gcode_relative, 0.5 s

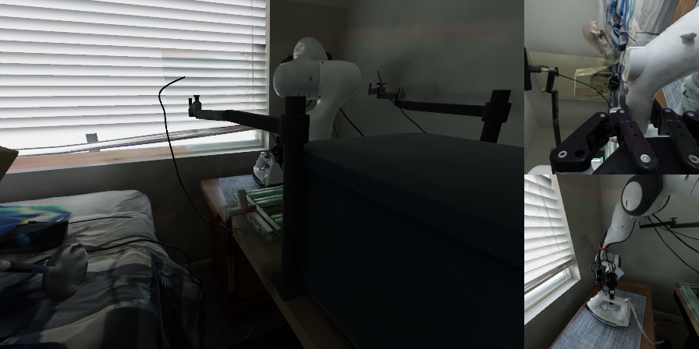R 412 -36 136, -32 95 -5, 11 -2 -99, 29. Camera -696 491 468, 87 -39 -31, -41 -91 0

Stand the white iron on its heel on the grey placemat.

G91 G1 X0.3 Y-0.2 Z9.7 A0.7 B-38.2 C-0.3 S0.1
